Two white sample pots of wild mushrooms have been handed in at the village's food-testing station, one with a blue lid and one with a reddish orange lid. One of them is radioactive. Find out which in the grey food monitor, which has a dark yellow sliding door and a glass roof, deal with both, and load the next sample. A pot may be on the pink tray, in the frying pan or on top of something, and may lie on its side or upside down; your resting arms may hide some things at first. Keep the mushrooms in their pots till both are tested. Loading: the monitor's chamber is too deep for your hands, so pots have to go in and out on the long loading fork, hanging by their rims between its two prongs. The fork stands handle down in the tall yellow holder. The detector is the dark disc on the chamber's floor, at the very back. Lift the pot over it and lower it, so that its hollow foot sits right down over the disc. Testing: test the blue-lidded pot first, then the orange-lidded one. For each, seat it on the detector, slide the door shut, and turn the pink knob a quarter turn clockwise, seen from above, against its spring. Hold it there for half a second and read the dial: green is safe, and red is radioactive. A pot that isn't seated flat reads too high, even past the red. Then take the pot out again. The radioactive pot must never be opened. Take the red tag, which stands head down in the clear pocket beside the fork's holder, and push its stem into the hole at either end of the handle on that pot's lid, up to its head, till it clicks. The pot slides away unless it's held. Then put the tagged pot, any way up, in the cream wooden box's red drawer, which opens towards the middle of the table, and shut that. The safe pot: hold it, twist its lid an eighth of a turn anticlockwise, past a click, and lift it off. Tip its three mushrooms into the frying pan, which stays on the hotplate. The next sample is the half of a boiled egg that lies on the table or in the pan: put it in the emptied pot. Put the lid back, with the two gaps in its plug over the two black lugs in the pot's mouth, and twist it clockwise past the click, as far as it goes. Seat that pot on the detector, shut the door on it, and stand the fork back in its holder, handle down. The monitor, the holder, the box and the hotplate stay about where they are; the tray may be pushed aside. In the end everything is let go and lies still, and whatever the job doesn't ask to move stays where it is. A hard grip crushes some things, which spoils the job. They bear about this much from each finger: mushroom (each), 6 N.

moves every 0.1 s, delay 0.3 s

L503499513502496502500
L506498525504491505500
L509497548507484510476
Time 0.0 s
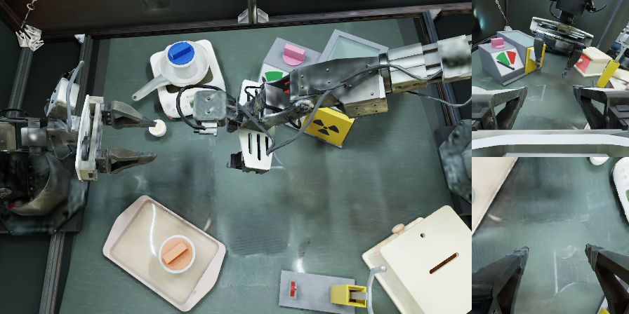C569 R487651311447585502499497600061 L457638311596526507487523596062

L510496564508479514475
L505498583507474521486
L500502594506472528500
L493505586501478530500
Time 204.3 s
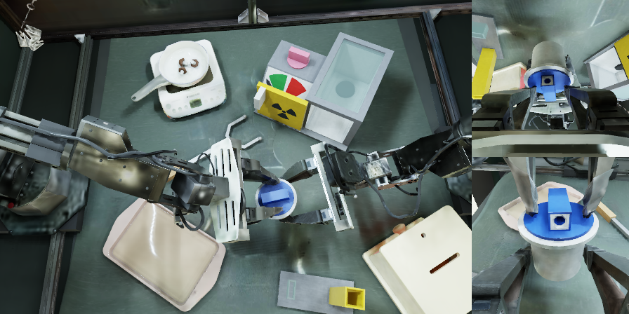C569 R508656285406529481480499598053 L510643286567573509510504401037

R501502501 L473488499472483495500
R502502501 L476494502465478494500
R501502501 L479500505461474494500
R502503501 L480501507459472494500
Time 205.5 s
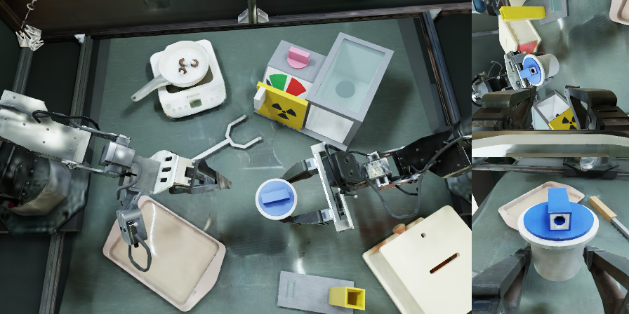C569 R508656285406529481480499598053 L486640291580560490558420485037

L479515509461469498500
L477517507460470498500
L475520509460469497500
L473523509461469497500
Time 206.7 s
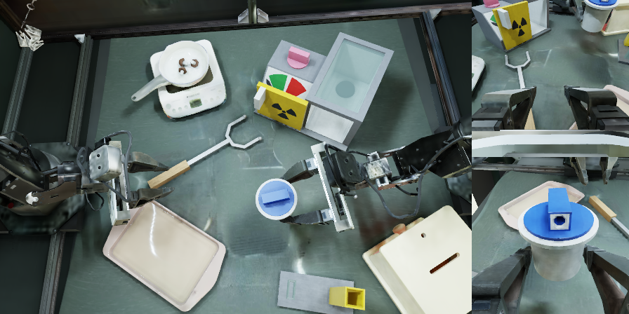C569 R508656285406529481480499598053 L457664302585548523471505596037

L487516516512493499500
L496512514510497499500
L503509512507498499500
L506506510505500500500
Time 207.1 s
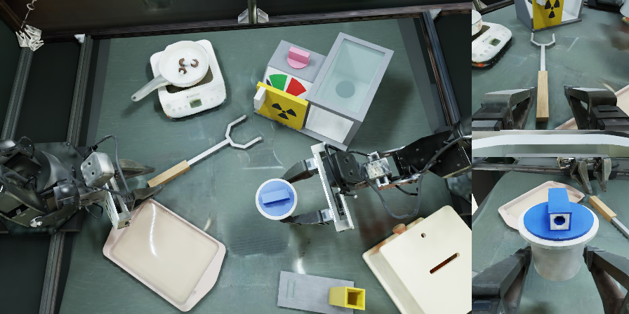C569 R508656285406529481480499598053 L448674305578546541451506587037

L505502507503500500500
L502500504
hold
hold
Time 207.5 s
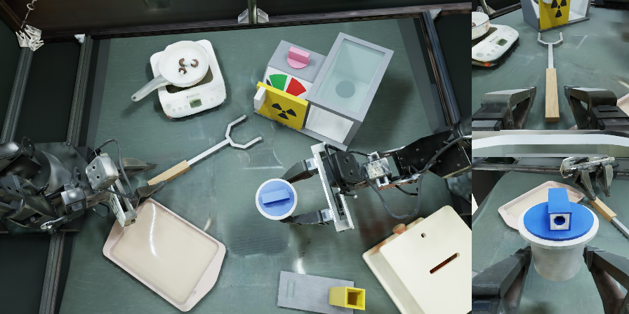C569 R508656285406529481480499598053 L449677308578544546449500586037

L499499502
L499499502
hold
hold
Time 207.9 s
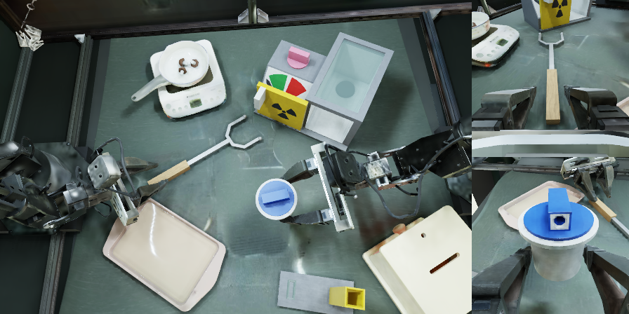C569 R508656285406529481480499598053 L449677309577544546449500586037

hold
hold
R500500500499500504490 L503502502
R500500500499500507490 L506504503
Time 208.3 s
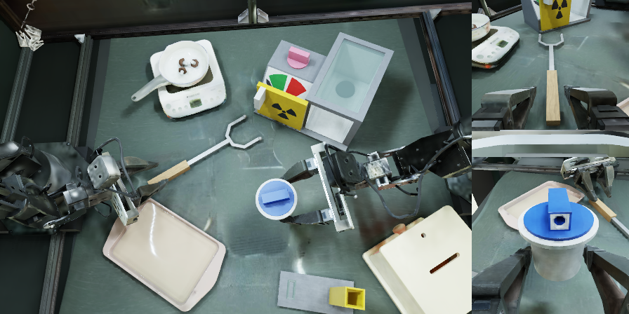C569 R508656285406529481480499598053 L449677309578543546449500586037

R502503500497500513490 L514507509
R504506500496500516490 L520511511
R504504500497500512490 L522511512
R504505501498500506490 L522510510
R503506500 L516506507
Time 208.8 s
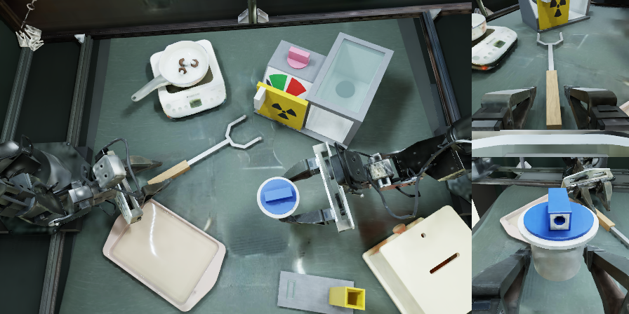C569 R508655285403517481480499598053 L452679311578543546450498587037

R503507500 L510503504
R503508500 L505500501
R502507501 L503499500
R501505500 L502499501
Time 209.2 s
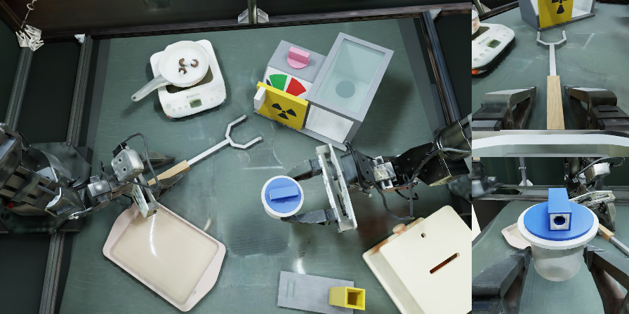C569 R508654286402507480480500598053 L457682314577543546449498586037

R500503500 L503499501
R501502499 L503499501499498499472
L502499501499498499472
L501499500499499499484
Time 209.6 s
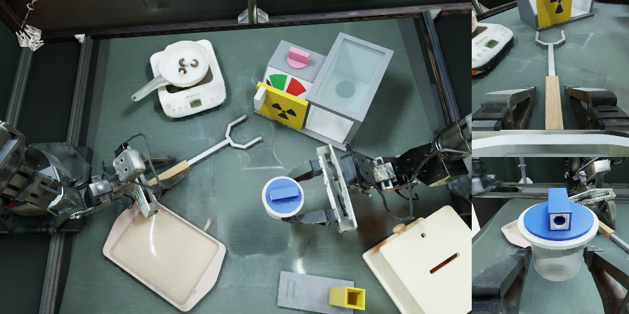C569 R509655286402508480480500598053 L458683314577543546450498587037

L500499501500499499492
L500500500500500500491
L501500500500500500491
hold
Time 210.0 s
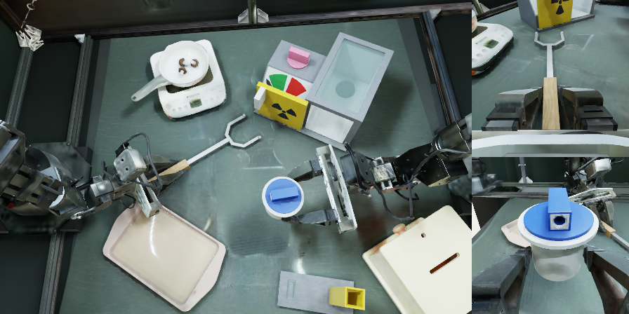C569 R509655286402508480480500598053 L458682314577543546449499586018

hold
L501490500
L501481500
L500472498500501498490
L499469496
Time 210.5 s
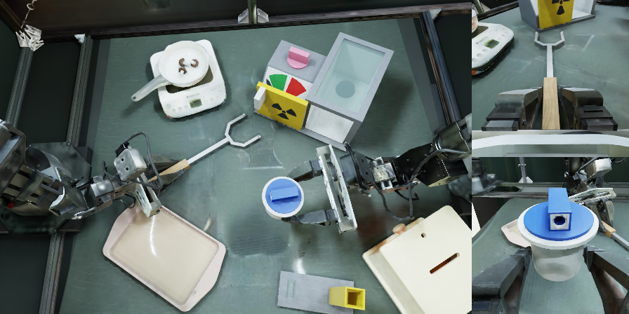C569 R509656286402508480480500598053 L458682314577543547449499586018

L497459486499504493490
L499450473498508488490
L499444461496510484490
L498441456494510482490
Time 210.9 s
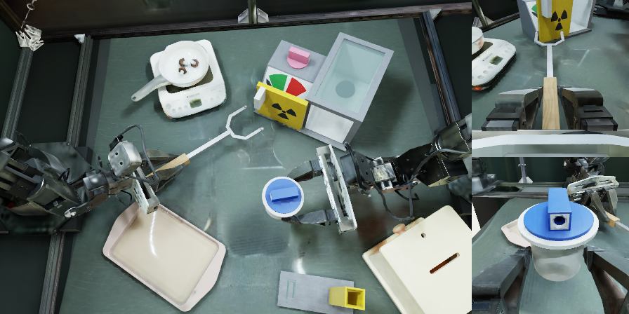C569 R509656286402508480480500598053 L460672314579540547448501586018

L498443450493508484490
L500445445492506487490
L501454437492502493490
L501461433493498498490
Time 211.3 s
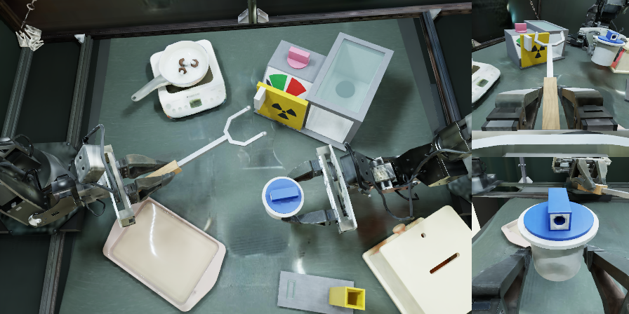C569 R509656286402508480480500598053 L460655303588528538457513590018

L500477429497494505490
L499490427501492511490
L498510429505490516490
L498522432506488517490
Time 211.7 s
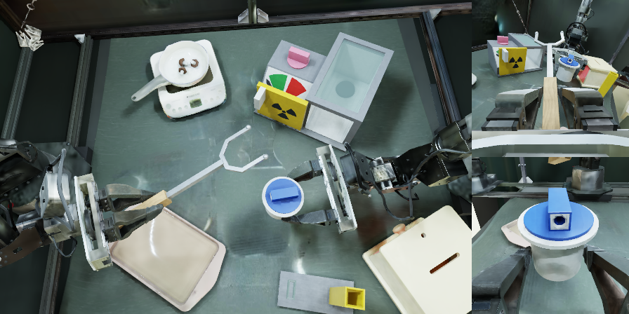C569 R509656286402508480480500598053 L461637281591522535460525588018

L502528446506489516490
L507529458506491515490
L511521476504494510490
L514512489501496505490
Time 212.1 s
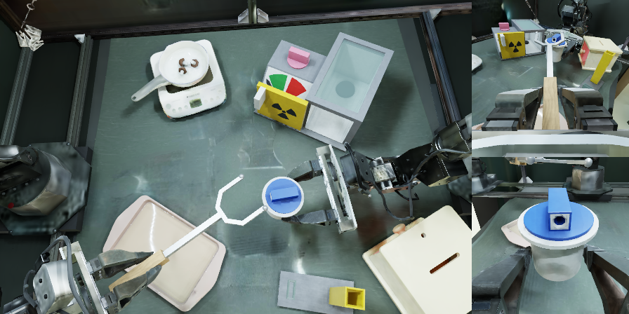C569 R509656286402508480480500598053 L461641259579536550444510582018

L511503496
L507498496
L504496494
L504496495
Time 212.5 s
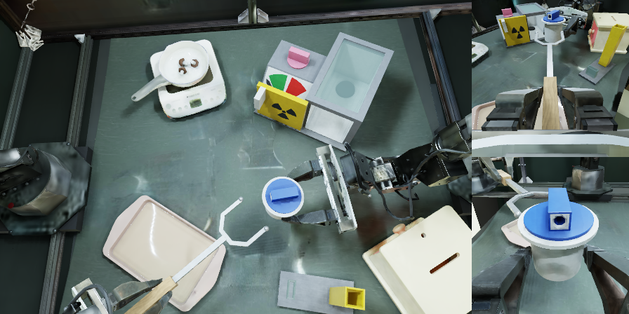C569 R509656286402508480480500598053 L463650252569543558437499577018

L504495495
L504496495
L504496496
L503497497
L501498498
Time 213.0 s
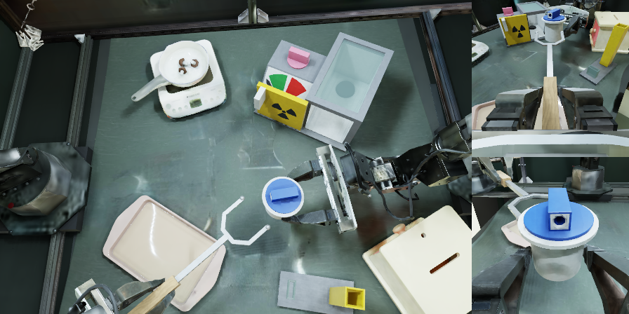C569 R509656286402508480480500598053 L464650251569543558436499577018

hold
hold
hold
L503499503
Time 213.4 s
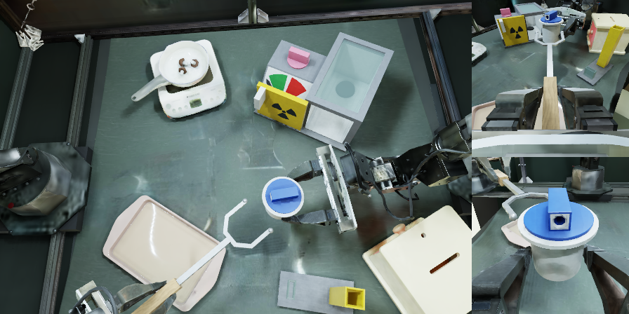C569 R509656286402508480480500598053 L464649251570543557437499578018

L506500504
L514500509
L519500513500501501490
L520500516
L518500516
L515499515
L513499515
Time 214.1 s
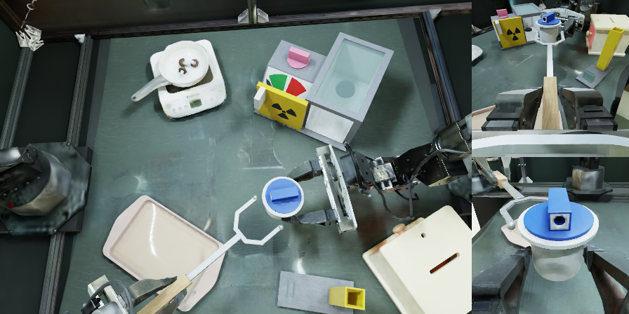C569 R509656286402508480480500598053 L470649253570543557438499578018

L512498514
L512499514
L509499511
L507499510
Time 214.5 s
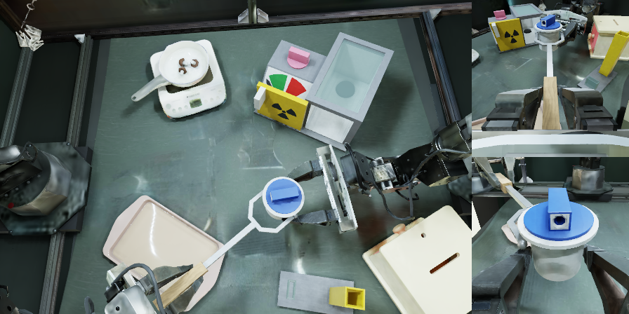C569 R509656286402508480480500598053 L475649257570544557437499578018

L502498507
L500498505
L498499503
L498499502
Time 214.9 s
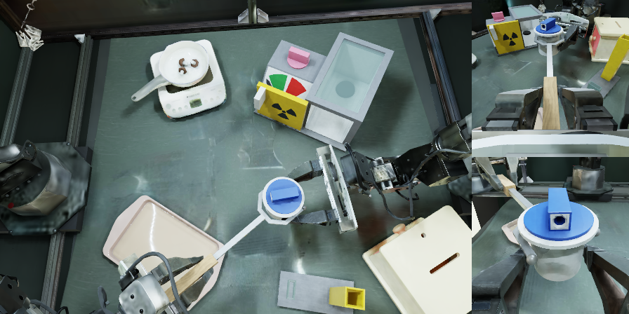C569 R509656285402508480480500598053 L479649260570544557437499578018

L498499503
L498499503
L499499502
hold
hold
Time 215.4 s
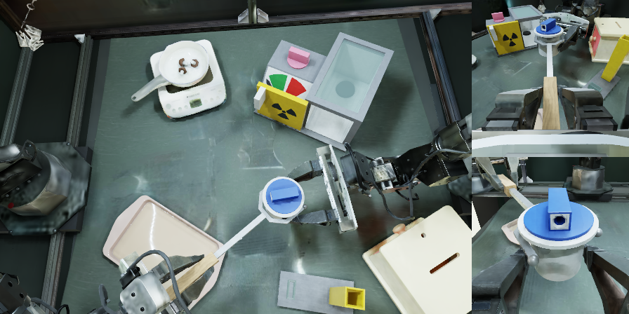C569 R509656286402508480480500598053 L479649261570544556438499578018

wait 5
L500498500
L501499502
L502497503
L503496503499500499490
L502496501
L501497501
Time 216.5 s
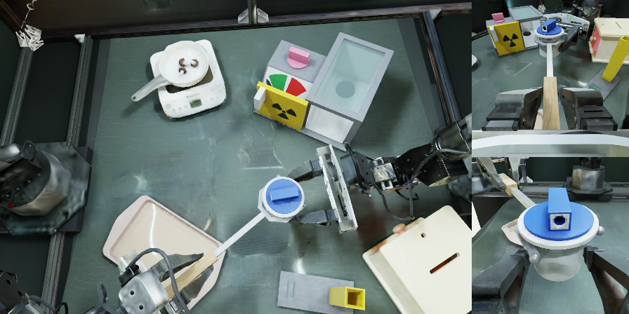C569 R509656286402509480480500598053 L479649262570544556438499578018

hold
hold
R500500501500500500514
R500500500500500500509
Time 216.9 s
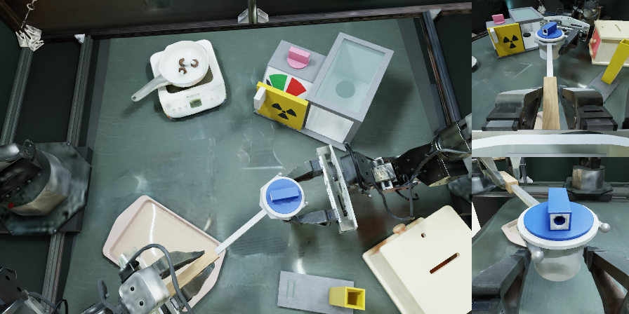C569 R509656286402508480480500598053 L479648262570544556438500578018

R500500500500500500507
hold
hold
hold
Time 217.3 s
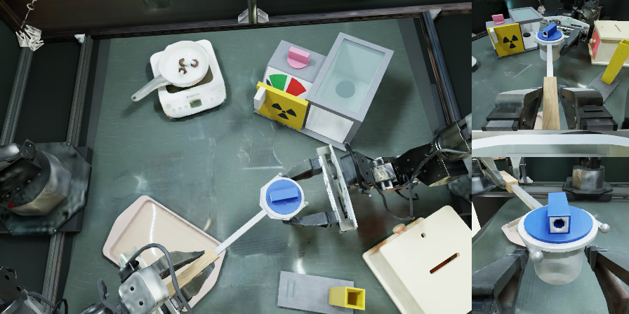C569 R509656286402508480480500598060 L479647262571544556438500578018

R504500500
R508500501
R520499504
R531497506
R539494509503501498500
R543493512506501496500
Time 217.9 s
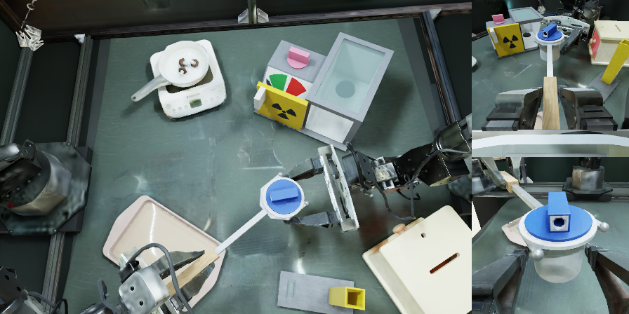C569 R510656286402508480480500598060 L479647262571544556438500578018

R540495516512501492461
R537498520516502490461
R528500525520503487475
R522502527522503485494
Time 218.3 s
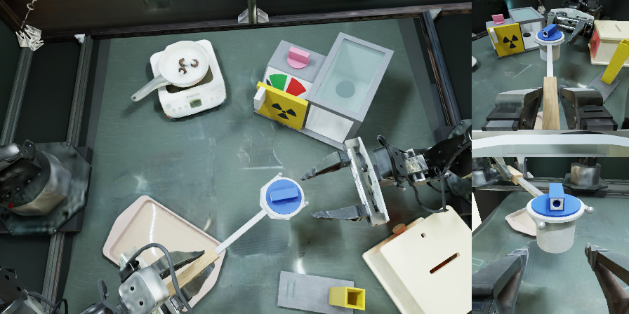C569 R523654289403512481480496598054 L480647262571544556438500578018

R512503531524503483500
R505503533525503481500
R496500536524501477500
R490496536522501475500
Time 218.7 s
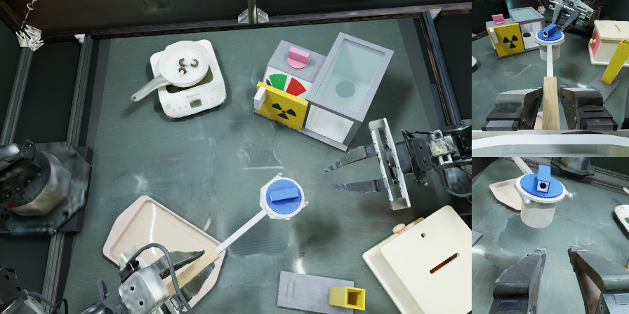C569 R532653297405530488480474594023 L480647262571544556438500578018

R487495539521499472500
R486494535518497469500
R485494536515495467500 L503501501
R485495537514493465500 L506503502500498500490
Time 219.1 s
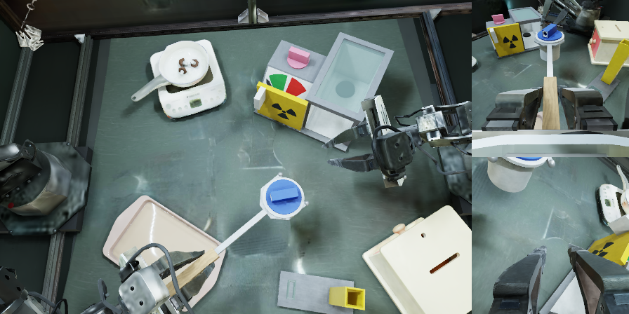C569 R531653310417556501469452582022 L480647262571544556438500578018

R483495535510492465500 L519511510500493500490
R482494532506492466500 L532517517501489500490
R478494529503492469500 L542522524500485500490
R476493528502491471500 L546524527500484500490
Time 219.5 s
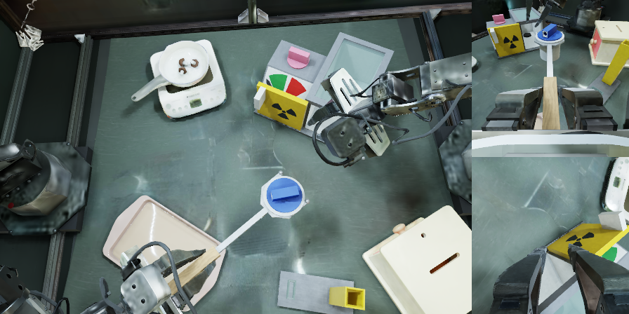C569 R527652320441580509446452569022 L480647263570544556438500578018

R472493526500492475500 L548525527500484500490
R469493524499492479500 L547525527500484500490
R466494522498492483500 L545525526500484500490
R464493521498492486500 L543524526499484500490
